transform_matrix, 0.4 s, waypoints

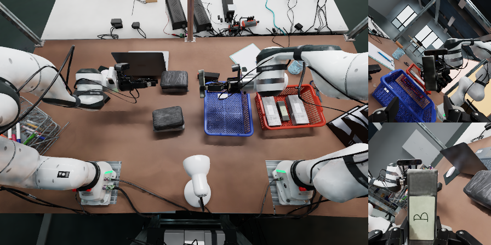R 401 -47 258, 9 97 -23, 62 -24 -75, 42. L 426 186 267, 2 -100 -2, -68 -3 73, 70. Camera -11 34 933, 32 2 -95, 0 -100 -2
right matrix: 0.780 0.620 0.089 0.401 0.079 -0.238 0.968 -0.047 0.621 -0.748 -0.235 0.258; gripper: 0.042
left matrix: 0.732 -0.681 0.023 0.426 0.001 -0.033 -0.999 0.186 0.681 0.732 -0.023 0.267; gripper: 0.070

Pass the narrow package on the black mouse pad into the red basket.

right matrix: 0.859 0.490 0.149 0.387 0.167 -0.543 0.823 -0.192 0.484 -0.682 -0.549 0.255; gripper: 0.002
left matrix: 0.950 -0.310 0.026 0.381 -0.057 -0.253 -0.966 0.297 0.306 0.916 -0.258 0.221; gripper: 0.089
